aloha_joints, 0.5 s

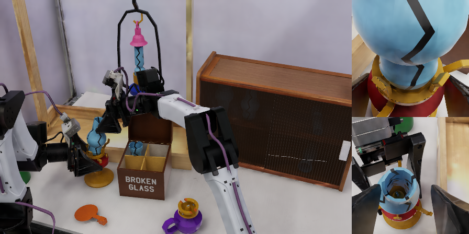R joints 45 133 118 -12 -55 -22, 327 215 205, -23 94 -26, 97 23 -2, 56. L joints 16 93 16 53 68 19, 304 236 79, 59 -79 -16, -79 -61 6, 74. Camera -545 -301 884, 79 26 -55, 31 -95 0
[0.285, 1.630, 0.286, 0.922, 1.183, 0.340, 0.87, 0.789, 2.324, 2.062, -0.214, -0.954, -0.393, 0.65]

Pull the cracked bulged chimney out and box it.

[0.286, 1.657, 0.279, 0.908, 1.158, 0.328, 0.53, 0.798, 2.315, 2.056, -0.177, -0.948, -0.382, 0.65]
